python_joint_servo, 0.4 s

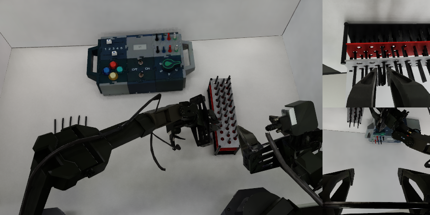R joints 31 -72 46 -17 63 20, 168 -247 385, 79 22 -57, -23 97 6, 71. L joints -54 36 -1 -50 27 -104, 284 -228 113, 5 -66 -75, 100 -1 7, 13. Camera -31 -39 931, 43 -2 -90, -9 -100 -2
right.servo_j([0.544, -1.263, 0.811, -0.291, 1.102, 0.358])
right.gripper.move(0.071)
left.servo_j([-0.936, 0.625, -0.012, -0.866, 0.463, -1.820])
left.gripper.move(0.013)

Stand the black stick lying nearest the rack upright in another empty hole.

left.servo_j([-0.913, 0.497, 0.177, -0.815, 0.399, -1.685])
left.gripper.move(0.014)
